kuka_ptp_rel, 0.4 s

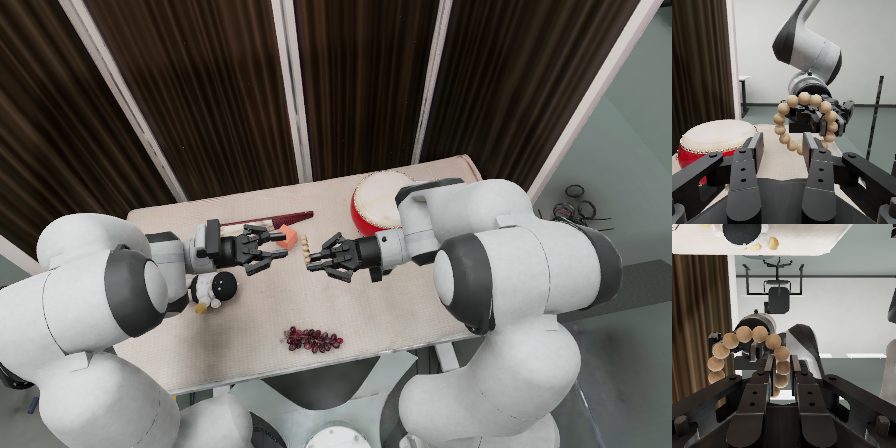R joints -20 8 21 -147 84 93 -19, 381 5 246, -8 100 -4, -100 -8 0, 13. L joints 21 10 -9 -143 -81 90 107, 435 86 249, 7 -100 -5, -100 -7 1, 37. Camera -84 -26 1106, 55 -3 -83, -9 -100 -2

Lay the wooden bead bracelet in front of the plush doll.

R: PTP_REL {A1 -0.04, A2 0.24, A3 0.16, A4 -0.27, A5 0.82, A6 -1.32, A7 -0.60}
R: GRIP(0.1)
L: PTP_REL {A1 -0.25, A2 1.37, A3 -0.56, A4 0.10, A5 -1.72, A6 -1.25, A7 0.94}
L: GRIP(36.8)
